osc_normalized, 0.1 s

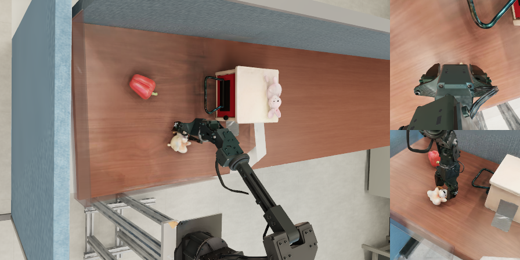R 311 33 22, 2 -1 -100, -40 -92 0, 52. Camera 356 493 762, -5 -55 -83, 1 -83 55

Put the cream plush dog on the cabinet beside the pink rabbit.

[0.005, 0.003, -0.005, 0.000, 0.000, 0.000, -0.83]
